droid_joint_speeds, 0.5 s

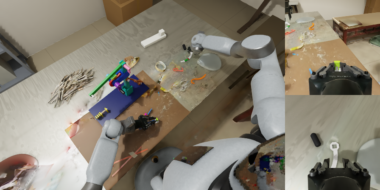R joints 10 41 -89 46 150 -15 37, 599 -648 40, 29 -40 -87, -79 -61 2, 36. L joints 47 -56 23 -90 -13 7 56, 314 -89 59, -16 -85 -50, -98 19 0, 16. Camera 138 129 960, 36 -24 -90, -55 -83 0

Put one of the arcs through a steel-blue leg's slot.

[-0.06, 0.00, 0.12, -0.02, -0.06, 0.00, 0.03, 0.64, 0.00, 0.00, 0.00, 0.00, 0.00, 0.00, 0.00, 1.00]
